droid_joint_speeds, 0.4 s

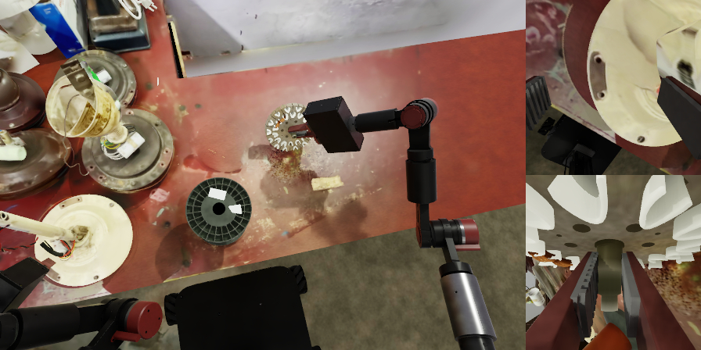R joints 155 -70 -105 -57 64 94 53, 578 -224 93, 32 63 -70, -51 -51 -69, 14. L joints -133 -121 80 -137 59 142 10, 342 401 114, 35 0 -94, 61 -76 23, 70. Camera 267 2 852, 27 -15 -95, -21 -97 9

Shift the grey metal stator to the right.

[-0.09, -0.04, 0.09, 0.01, -0.09, -0.02, -0.09, 1.00, 0.00, 0.00, 0.00, 0.00, 0.00, 0.00, 0.00, 0.00]
